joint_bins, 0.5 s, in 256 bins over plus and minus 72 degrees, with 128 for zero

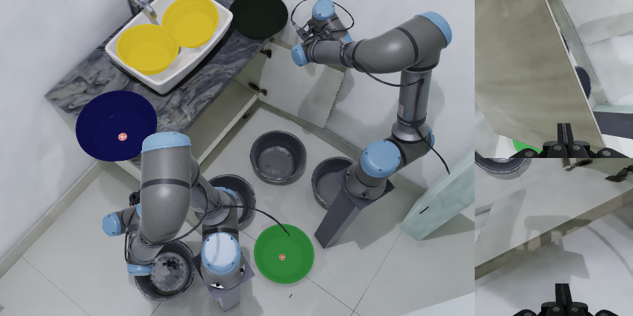R joints -89 -112 -113 -31 74 -97, 603 -506 866, 27 -26 -93, 96 12 24, 0. L joints -28 -105 -146 -58 67 80, 290 337 753, 10 -71 -70, -21 -70 68, 0. Camera -291 422 2343, 36 -22 -91, -52 -86 0

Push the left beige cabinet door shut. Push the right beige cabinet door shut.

125 99 141 143 125 101 0 120 90 126 161 122 126 1
